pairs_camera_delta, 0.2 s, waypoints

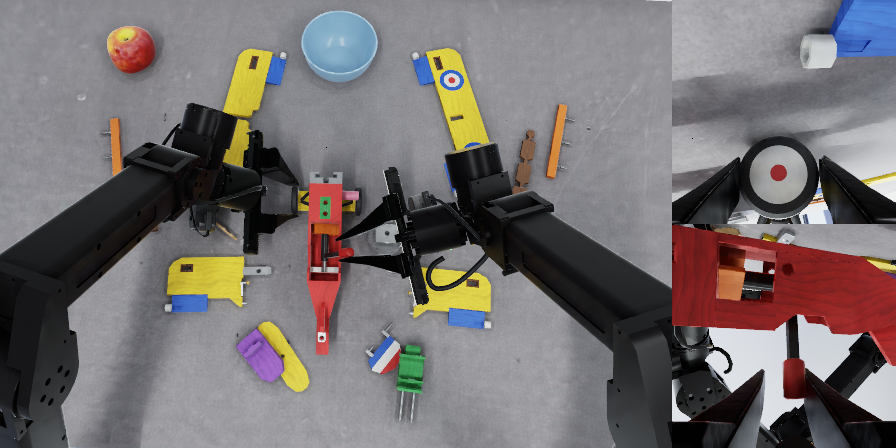R 14 33 676, -96 24 14, 23 97 -4, 24. L -64 -35 796, 64 13 76, 3 -99 15, 46. Camera 766, 0 -32 -95

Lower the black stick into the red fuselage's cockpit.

R: position x=+16 y=-7 z=-16 rotation rx=+1.0 ry=+0.4 rz=-0.5 grip=+1 | L: position x=-1 y=+0 z=+0 rotation rx=+0.0 ry=-0.1 rz=+0.0 grip=+10
